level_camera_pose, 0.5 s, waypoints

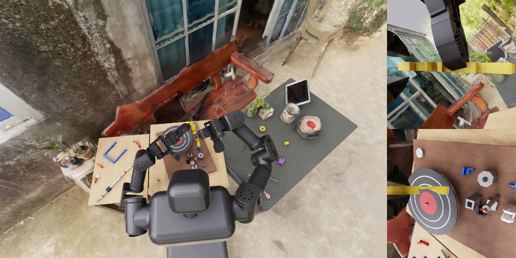R -2 1046 536, -44 85 27, -80 -24 -56, 12. L -57 993 577, 69 7 72, -55 70 45, 29. Camera 1300, -2 87 49, 100 2 0
R500762384456585527420476444012 L486748394569507572445570545029

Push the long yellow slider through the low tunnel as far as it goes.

R500762384455585527420476444000 L488748397569506572445570546028
